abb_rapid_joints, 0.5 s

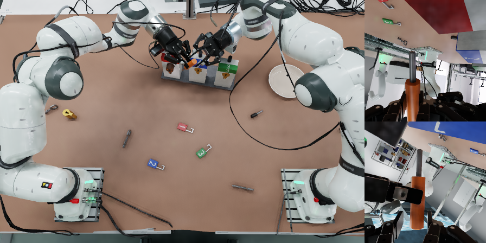R joints 30 48 -9 -76 85 73 26, 473 -5 286, -65 76 -2, -67 -58 -47, 40. L joints -10 54 -24 -67 -51 84 -69, 475 19 258, -72 -64 -26, 69 -71 -15, 22. Camera -43 32 1043, 32 2 -95, 0 -100 -2
T_ROB_R: MoveAbsJ [30.0,48.4,-9.4,-75.6,84.9,73.2,25.7], vmax, fine, tool0;
T_ROB_R: g_MoveTo 40.3;
T_ROB_L: MoveAbsJ [-9.6,53.7,-23.6,-67.0,-51.1,84.4,-69.4], vmax, fine, tool0;
T_ROB_L: g_MoveTo 22.2;

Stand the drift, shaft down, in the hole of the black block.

T_ROB_R: MoveAbsJ [30.5,46.8,-9.4,-77.8,84.4,74.0,26.5], vmax, fine, tool0;
T_ROB_R: g_MoveTo 0.0;
T_ROB_L: MoveAbsJ [-9.6,53.9,-23.5,-66.8,-51.4,84.3,-69.5], vmax, fine, tool0;
T_ROB_L: g_MoveTo 0.0;
